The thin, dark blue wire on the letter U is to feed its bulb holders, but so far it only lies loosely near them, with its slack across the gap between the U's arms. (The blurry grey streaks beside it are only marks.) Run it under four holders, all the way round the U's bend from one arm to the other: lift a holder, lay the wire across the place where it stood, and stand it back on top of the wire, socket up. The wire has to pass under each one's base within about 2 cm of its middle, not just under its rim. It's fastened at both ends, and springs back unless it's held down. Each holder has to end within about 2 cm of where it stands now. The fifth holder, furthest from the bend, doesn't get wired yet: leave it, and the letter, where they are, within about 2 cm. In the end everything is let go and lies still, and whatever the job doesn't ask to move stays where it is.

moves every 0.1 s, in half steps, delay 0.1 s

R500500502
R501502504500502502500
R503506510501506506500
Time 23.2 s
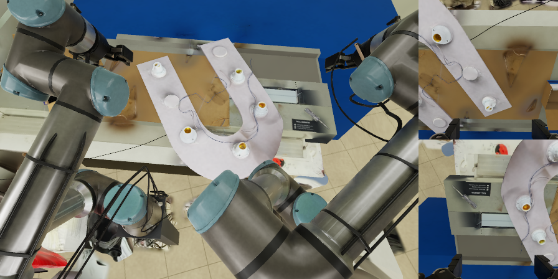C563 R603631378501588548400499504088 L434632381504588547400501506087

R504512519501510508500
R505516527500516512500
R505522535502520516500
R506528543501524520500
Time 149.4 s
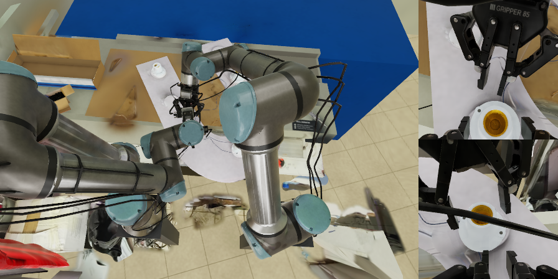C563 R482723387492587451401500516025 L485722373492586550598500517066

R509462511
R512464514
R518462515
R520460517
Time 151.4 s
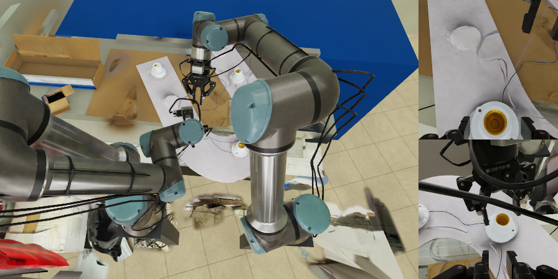C563 R494697395492587451401500516025 L485718373491586550598500517066

R561388538 L479382449
R545422526 L478404455
R526454516 L481426463
R515476508 L484442470
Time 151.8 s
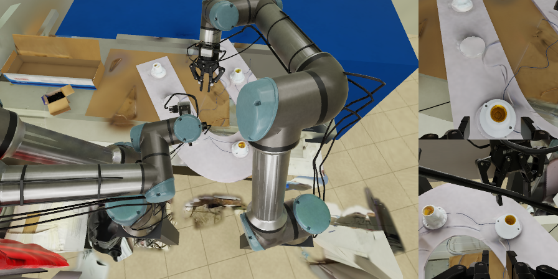C563 R502684400492587451401500516025 L484704367492586550598500517066

R507488505 L485450474
R504494503 L487454476
R502498502 L489456476
L490464483
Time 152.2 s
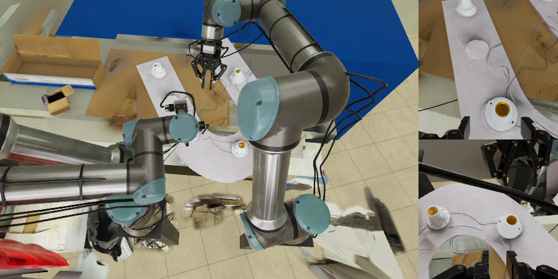C563 R503682400492587451401500516025 L482697364491586550598500517066

L490464483
L490464481
L490462481
L491460479
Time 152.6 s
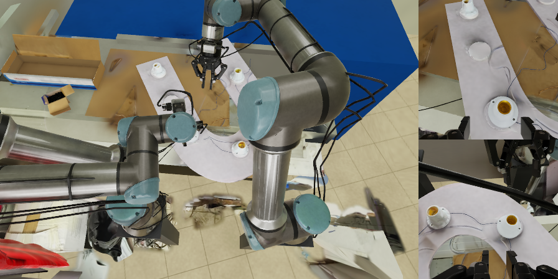C563 R503682401492587451401499516025 L481693361491586550598500517066

L491458479
L491458477
L491460479
L490466481
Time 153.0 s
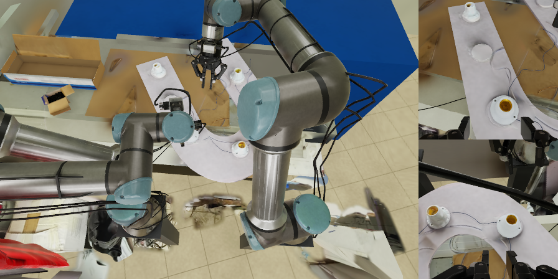C563 R503682401492587451401499516025 L480688359491586550598500517066

L492468483
L492470483
L492472485
L494474485
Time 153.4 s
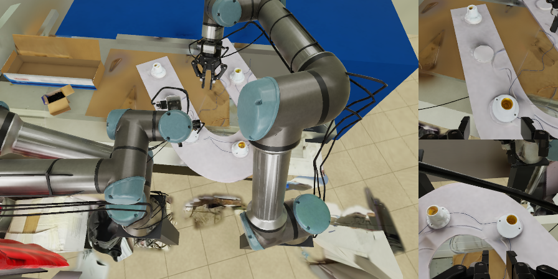C563 R503682401492587451401499516025 L479684357491586550598500517066

L494476487
L494478487
L495480489
L495482489
